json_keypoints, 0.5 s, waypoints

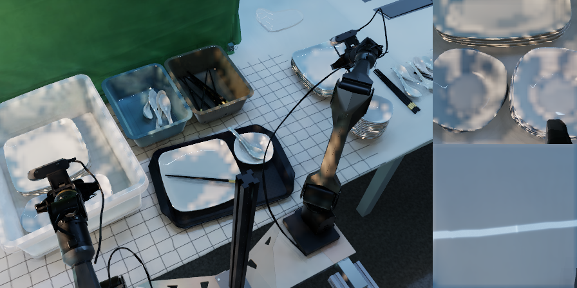R 423 -703 117, 57 -25 -78, -12 -97 22, 4. L 230 296 255, 71 0 -70, 1 -100 1, 29. Camera -410 213 1142, 55 -27 -79, -44 -90 0
{"right": {"points": [354.3, -673.2, 210.5, 424.4, -691.2, 114.1, 421.6, -714.8, 119.5]}, "left": {"points": [144.0, 295.8, 339.3, 230.1, 271.7, 255.5, 229.5, 320.7, 255.2]}}

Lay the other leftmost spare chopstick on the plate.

{"right": {"points": [363.1, -488.5, 252.5, 429.2, -486.7, 151.9, 433.8, -505.6, 156.5]}, "left": {"points": [144.1, 295.9, 339.3, 230.1, 271.3, 255.6, 229.6, 321.0, 255.2]}}
